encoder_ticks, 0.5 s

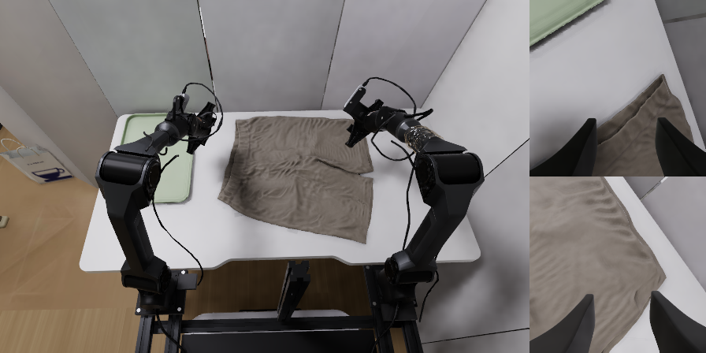R joints 3 105 -69 15 21 -66, 469 -264 144, 59 14 -79, 69 -60 41, 39. L joints -12 110 -71 -2 21 -72, 470 204 129, 55 -14 -82, 71 -45 55, 40. Camera -186 42 933, 51 -2 -86, -3 -100 0
2077,3246,1266,2223,2288,1299,39,1915,3296,1236,2029,2286,1231,40

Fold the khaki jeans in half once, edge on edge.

2054,3378,1101,2205,2352,1202,32,1863,3432,1066,2043,2318,1047,32
